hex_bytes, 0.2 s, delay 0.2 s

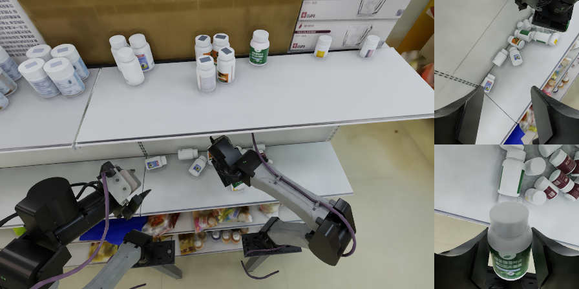R 50 742 384, -8 83 55, 88 -20 43, 49. L -199 506 242, 58 32 75, 65 38 -66, 60. Camera 911, -1 82 57, 100 1 0

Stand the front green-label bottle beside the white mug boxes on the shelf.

7D387172B8138B6802EA573D81787F7FB78C83C4D0
